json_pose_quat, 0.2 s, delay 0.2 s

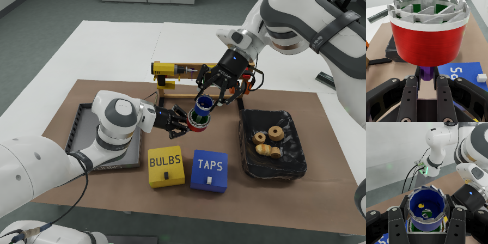R 390 -16 445, -60 52 -60, 51 83 21, 52. L 421 18 276, 13 -87 -48, -98 -5 -18, 22. Camera 17 7 866, 58 7 -81, 10 -100 -1
{"right": {"position": [0.390, -0.016, 0.445], "rotation": [0.393, -0.200, -0.873, -0.208], "gripper": 0.052}, "left": {"position": [0.421, 0.018, 0.276], "rotation": [0.294, 0.589, -0.626, 0.419], "gripper": 0.022}}

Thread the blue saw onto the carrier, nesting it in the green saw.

{"right": {"position": [0.392, -0.016, 0.437], "rotation": [0.384, -0.193, -0.878, -0.209], "gripper": 0.012}, "left": {"gripper": 0.000}}
